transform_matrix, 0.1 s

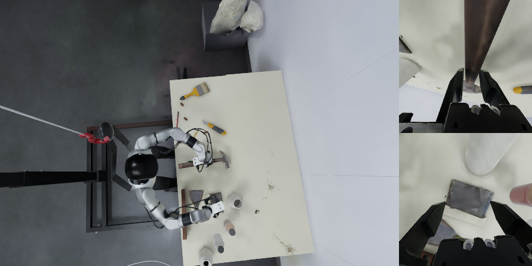R 368 -246 68, 46 15 -87, 31 -95 0, 81. L 372 11 56, 30 -17 -94, -6 98 -19, 26. Camera 283 -45 1360, 3 18 -98, 99 -11 1
right matrix: 0.830 0.308 0.465 0.368 0.268 -0.952 0.151 -0.246 0.488 -0.001 -0.873 0.068; gripper: 0.081
left matrix: -0.951 -0.060 0.304 0.372 -0.115 0.980 -0.165 0.011 -0.288 -0.192 -0.938 0.056; gripper: 0.026

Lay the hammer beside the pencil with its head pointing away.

right matrix: 0.831 0.308 0.464 0.368 0.268 -0.951 0.151 -0.246 0.488 -0.001 -0.873 0.067; gripper: 0.082
left matrix: -0.946 0.008 0.323 0.372 -0.057 0.980 -0.192 -0.014 -0.318 -0.200 -0.927 0.053; gripper: 0.000
